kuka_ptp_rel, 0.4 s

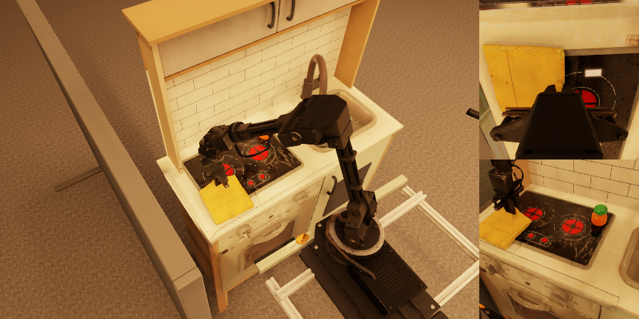R joints 29 25 14 2 50 -63, 300 163 93, -1 -1 -100, 100 -1 -1, 9. Camera -172 385 853, 52 -31 -79, -52 -86 0

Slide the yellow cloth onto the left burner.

PTP_REL {A1 0.03, A2 -0.16, A3 0.28, A4 0.01, A5 -0.17, A6 0.03}
GRIP(0.0)
